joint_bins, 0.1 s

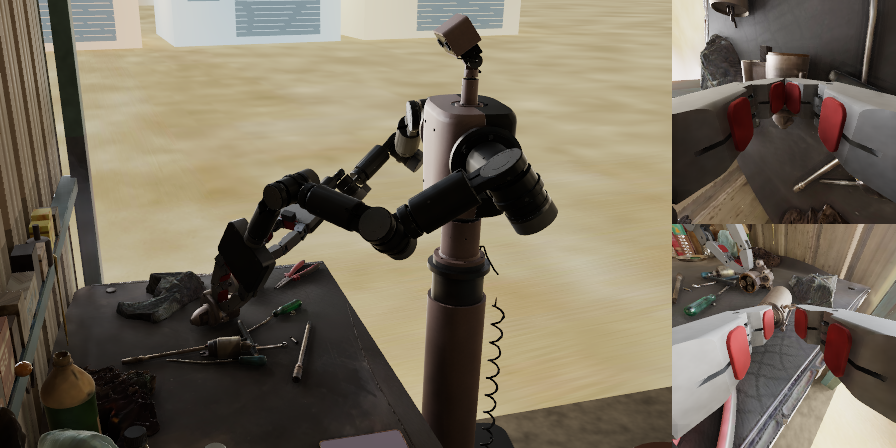R joints -96 39 -132 97 -17 17 -136, 527 -224 68, 60 72 -35, 77 -63 2, 33. L joints -145 -99 141 -52 -41 63 96, 622 72 59, 35 -46 -82, -50 65 -57, 11. Torso joints 66. Base. Camera 472 1687 856, -8 -94 -34, -100 9 0

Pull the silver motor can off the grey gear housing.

130 137 126 115 128 134 123 88 128 128 128 128 128 128 128 25 128 128 128 128
